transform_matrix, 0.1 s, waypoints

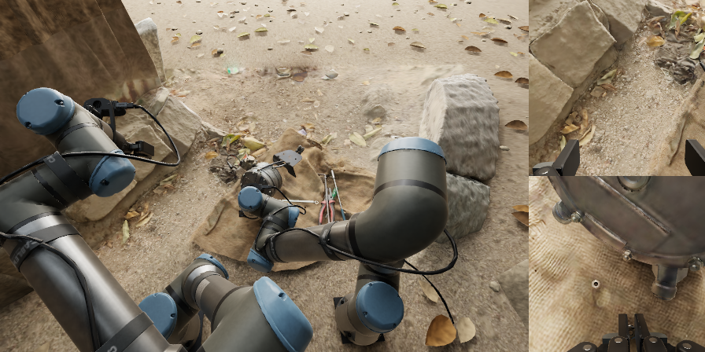R 392 27 38, 34 -7 -94, -2 -100 7, 9. L 373 364 446, 50 2 -87, 2 -100 -1, 88. Camera -121 22 964, 62 -3 -79, -5 -100 0
right matrix: 0.940 -0.025 0.341 0.392 -0.001 -0.998 -0.070 0.027 0.342 0.066 -0.937 0.038; gripper: 0.009
left matrix: 0.868 0.022 0.496 0.373 0.014 -1.000 0.019 0.364 0.496 -0.009 -0.868 0.446; gripper: 0.088

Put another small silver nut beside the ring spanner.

right matrix: 0.939 -0.021 0.343 0.388 0.000 -0.998 -0.063 0.016 0.343 0.059 -0.937 0.050; gripper: 0.000
